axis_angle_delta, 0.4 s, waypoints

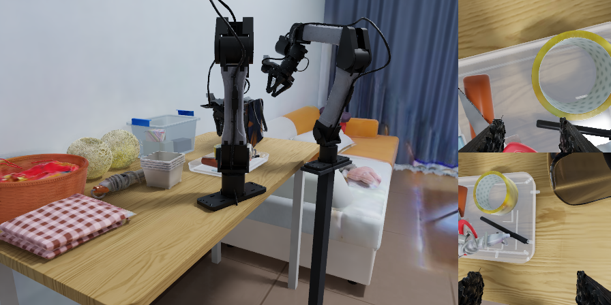R 235 -185 247, 31 43 -85, 31 -89 -33, 60. L 253 45 119, 37 2 -93, 6 -100 1, 37. Camera -598 780 349, 72 -64 -26, -67 -75 0

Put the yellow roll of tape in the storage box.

right position: 0.0 0.1 -0.5; rotation: 0.29 0.94 0.16 2.0; gripper: 6.1
left position: 1.5 -0.7 -2.4; rotation: -0.71 -0.65 -0.27 1.9
